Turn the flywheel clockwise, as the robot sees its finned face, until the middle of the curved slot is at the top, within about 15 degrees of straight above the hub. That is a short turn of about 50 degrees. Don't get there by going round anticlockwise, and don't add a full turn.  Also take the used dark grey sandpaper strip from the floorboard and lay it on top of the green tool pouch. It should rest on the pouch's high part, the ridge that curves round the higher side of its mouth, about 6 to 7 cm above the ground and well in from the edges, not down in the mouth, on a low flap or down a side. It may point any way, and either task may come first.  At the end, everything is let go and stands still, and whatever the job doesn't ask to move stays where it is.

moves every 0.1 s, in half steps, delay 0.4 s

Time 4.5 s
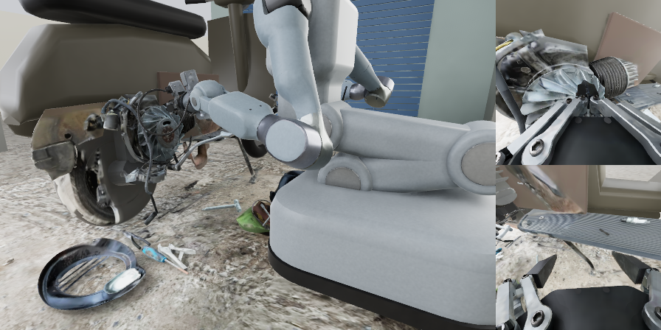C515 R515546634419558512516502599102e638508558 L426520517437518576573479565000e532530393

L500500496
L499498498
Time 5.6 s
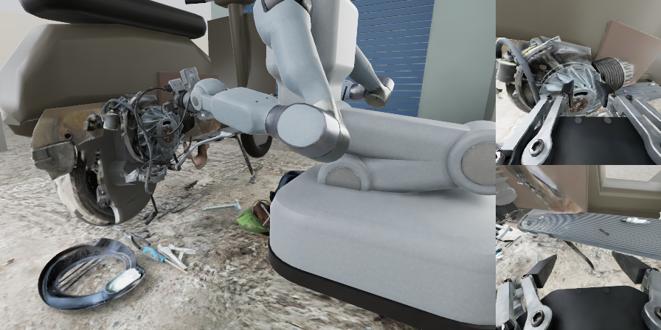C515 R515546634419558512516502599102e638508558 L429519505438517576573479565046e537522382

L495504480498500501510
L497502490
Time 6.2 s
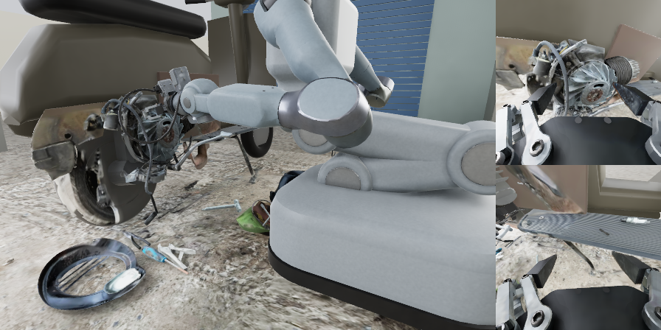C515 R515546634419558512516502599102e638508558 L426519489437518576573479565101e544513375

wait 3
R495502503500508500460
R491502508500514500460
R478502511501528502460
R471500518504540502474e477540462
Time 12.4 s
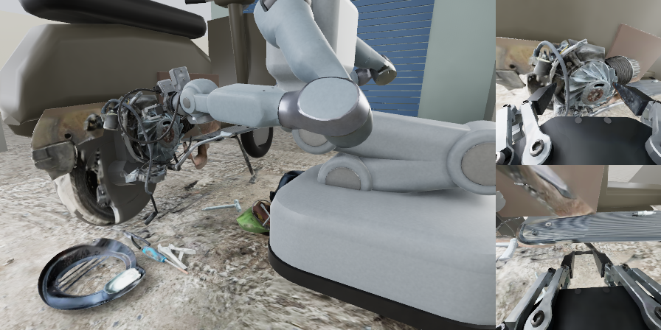C515 R503550605425554539544496590037e646483571 L426519489437518576573480565101e544513374

R558576387500464496490e504484500
R558578392500466496490e500498500
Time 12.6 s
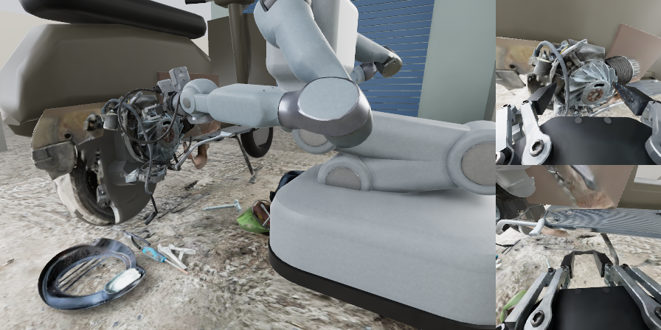C515 R505552594421554529531494595037e649477570 L426519489437518576573480565101e544513374

R559580396500468496490
R558578395498466497490
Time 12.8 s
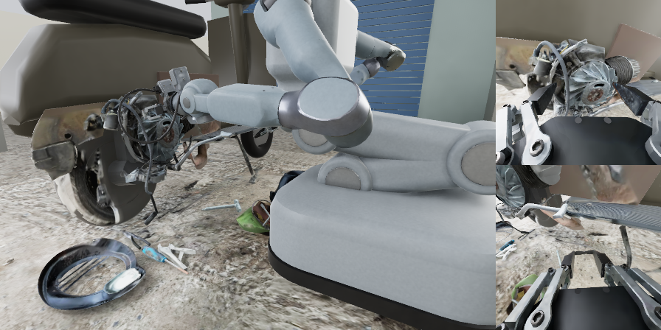C515 R510559579417554514511492599037e651470570 L426519489437518576573480565101e544513374

R554576397499466498490
R554576400501466497490
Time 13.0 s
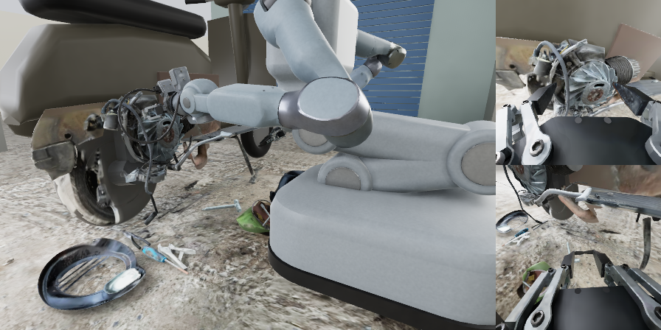C515 R516566567417555503498492600037e651469570 L426519489437518576573480565101e544513374

R553576398501468497490
R545568409502470499490e503548470
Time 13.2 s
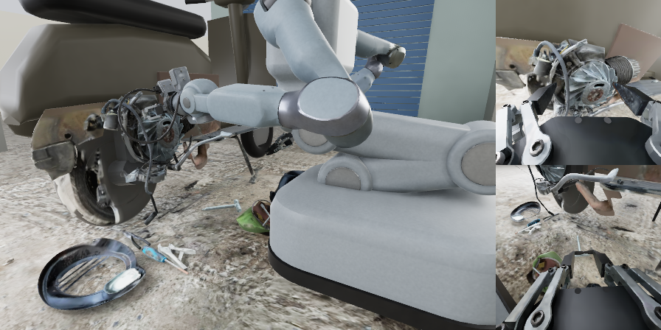C515 R522574556418557493486492599037e650470571 L426519489437518576573480565101e544513374

R540560419500474500490e502546468
R523540449500484500490
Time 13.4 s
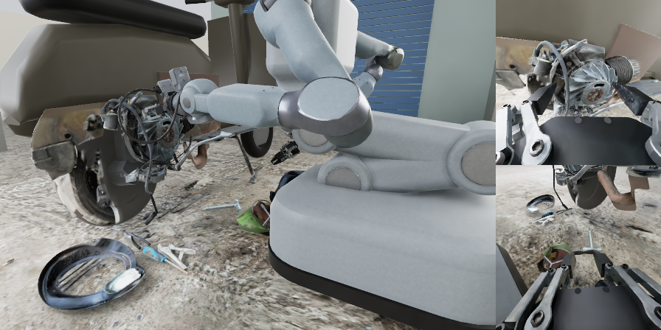C515 R528582545420557482473492596037e650472571 L426519489437518576573480565101e544513374

R514526468500490500490
R501508486
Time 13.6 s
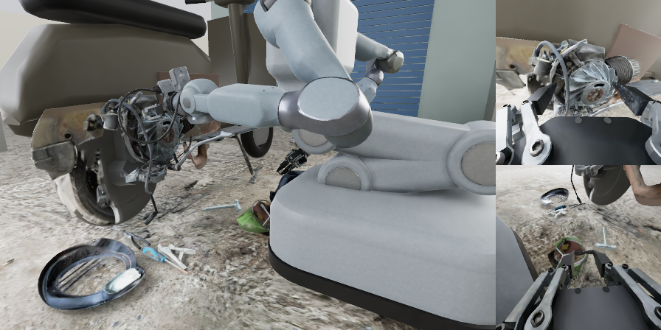C515 R534590535423558473461491592037e649477569 L426519489437518576573480565101e544513374

R495500496
R491496501
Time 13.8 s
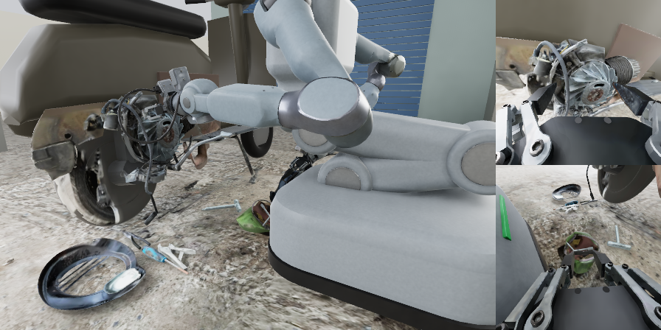C515 R539596527426559467454492588037e650480566 L426519489437518576573480565101e544513374

R491496501
R493496500
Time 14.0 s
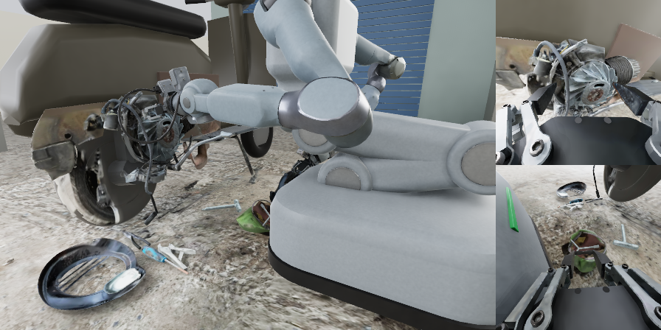C515 R540598525427559465451492587037e650482566 L426519489437518576573480565101e544513374

R493496500
R494496501
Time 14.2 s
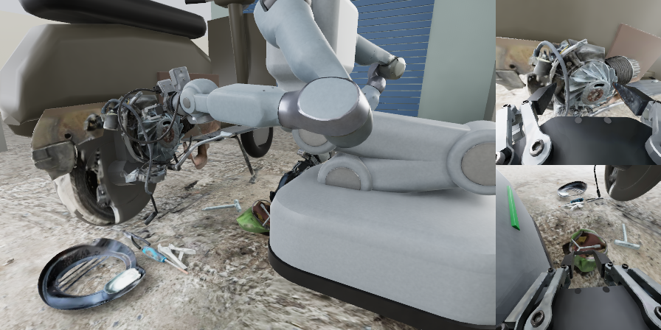C515 R540598524428559465451492587037e650482565 L426519489437518576573480565101e544513374

R494496501
R494496501
R493496500
R493496500
R494496501
R494496501
R496496500
R496496500
R477502497
R459508494
R421520490
R395530485
R375532483
R372534482
